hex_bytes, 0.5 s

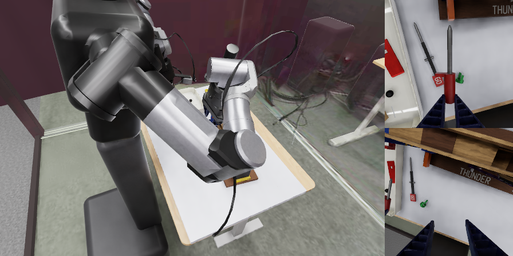R 67 600 618, -8 93 35, 53 34 -78, 43. L -82 671 766, 26 96 -7, 21 -13 -97, 14. Camera 821, 0 72 69, 100 0 0

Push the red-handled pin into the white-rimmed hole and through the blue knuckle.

8DE7F67BC8237FE56096CAA493070565B8346DDFFF
